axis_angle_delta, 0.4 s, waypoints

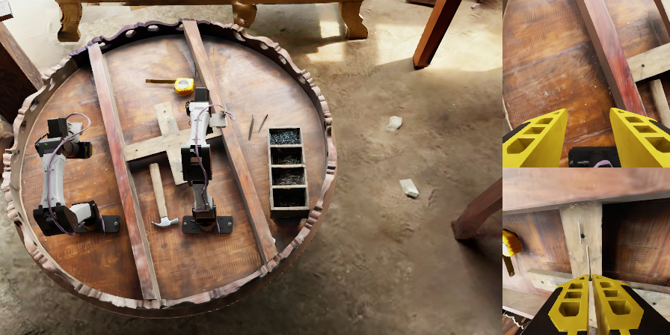R 367 -196 145, 26 10 -96, -93 -26 -28, 4. L 224 249 221, 45 0 -89, -1 -100 0, 49. Camera -576 -398 1670, 45 0 -89, 0 -100 0

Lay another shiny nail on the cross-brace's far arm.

right position: 9.1 13.4 -0.2; rotation: 0.16 -0.98 0.13 7.9; gripper: 0.1
left position: 0.0 0.0 0.0; rotation: 0.04 0.75 -0.66 0.1; gripper: 5.0
